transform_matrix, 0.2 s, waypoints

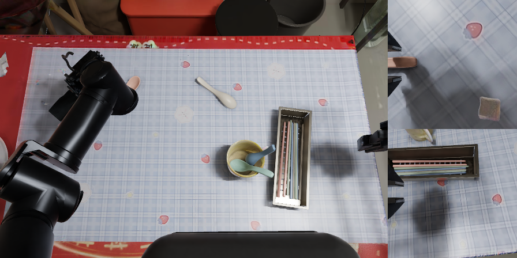R 335 -381 189, 3 26 -97, -14 -96 -26, 15. L 497 292 46, 0 1 -100, 65 76 1, 34. Camera 156 33 908, 29 0 -96, 1 -100 0
right matrix: 0.990 -0.138 0.034 0.335 -0.142 -0.956 0.257 -0.381 -0.003 -0.259 -0.966 0.189; gripper: 0.015
left matrix: -0.761 0.648 0.003 0.497 0.648 0.761 0.005 0.292 0.001 0.006 -1.000 0.046; gripper: 0.034

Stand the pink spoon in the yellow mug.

right matrix: 0.989 -0.142 0.032 0.335 -0.145 -0.956 0.256 -0.381 -0.006 -0.258 -0.966 0.188; gripper: 0.016
left matrix: -0.765 0.644 -0.001 0.496 0.644 0.765 0.002 0.291 0.002 0.000 -1.000 0.027
